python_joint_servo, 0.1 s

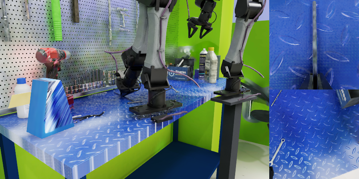R joints -13 75 90 -78 -7 -11, 279 -271 299, 46 2 -89, 1 -100 -2, 90. L joints -6 83 15 20 -2 -2, 297 205 14, 67 -3 -74, -5 -100 -1, 4. Camera -555 672 241, 83 -52 -21, -53 -85 -1
right.servo_j([-0.220, 1.306, 1.577, -1.369, -0.118, -0.195])
right.gripper.move(0.090)
left.servo_j([-0.101, 1.451, 0.261, 0.355, -0.038, -0.034])
left.gripper.move(0.004)

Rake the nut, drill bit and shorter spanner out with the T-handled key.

left.servo_j([-0.072, 1.549, 0.265, 0.545, 0.002, -0.001])
left.gripper.move(0.000)
